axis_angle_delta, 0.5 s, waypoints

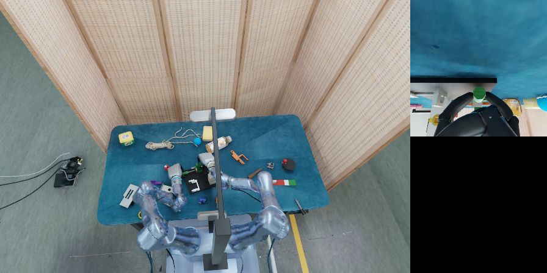R 463 45 65, -17 67 -73, 97 24 -1, 15, tips -28 101 105, -50 113 131, -52 87 95, -55 85 65, -70 83 53. L 435 148 26, 21 -67 -71, 96 29 1, 16, tips 19 102 110, 43 112 135, 38 76 82, 48 74 63, 62 70 51. Camera -181 36 1406, 54 -2 -84, -6 -100 -1

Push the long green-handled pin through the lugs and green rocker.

right position: 0.0 0.0 0.0; rotation: 0.52 -0.85 0.00 0.1; gripper: 0.0; thumb: 0.0 0.0 0.0; index: 0.0 -0.1 0.0
left position: 0.1 -0.9 0.0; rotation: -0.72 0.25 -0.65 0.2; gripper: 0.0; thumb: 0.0 0.0 0.1; index: 0.0 -0.1 0.0; little: 0.0 0.0 0.0
